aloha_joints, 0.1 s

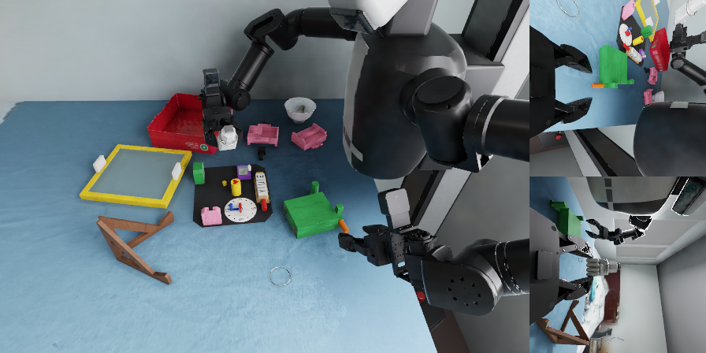R joints -83 -38 124 -77 -95 -48 68, 410 4 192, -27 96 9, 96 27 5, 46. L joints 115 49 49 -144 13 -17 -27, 85 194 51, 23 -75 -62, -95 -30 0, 59. Camera 315 703 724, -1 -73 -68, -100 1 0
[2.016, 0.857, 0.848, -2.509, 0.231, -0.299, -0.465, 0.64, -1.440, -0.657, 2.168, -1.338, -1.660, -0.842, 1.195, 0.50]

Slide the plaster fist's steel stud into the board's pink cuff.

[2.015, 0.857, 0.848, -2.509, 0.231, -0.299, -0.465, 0.64, -1.540, -0.657, 2.239, -1.343, -1.562, -0.747, 1.087, 0.00]
